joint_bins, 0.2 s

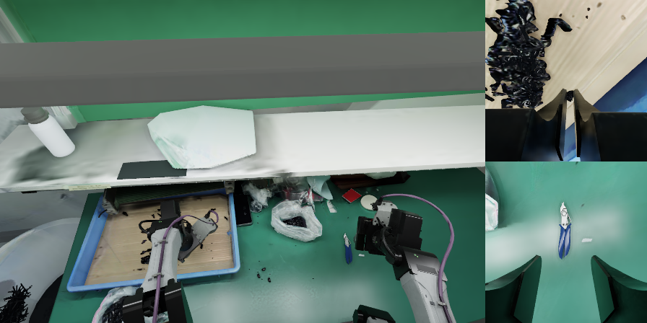R joints -22 49 43 -40 -4 -4, 226 -322 150, 66 -19 -72, -28 -96 0, 57. L joints 8 90 61 -51 14 65, 294 271 73, 21 -21 -95, -85 -53 -7, 8. Camera -29 120 866, 67 -9 -73, -14 -99 0

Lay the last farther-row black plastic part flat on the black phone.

128 128 128 128 128 128 166 107 121 126 134 121 90 0
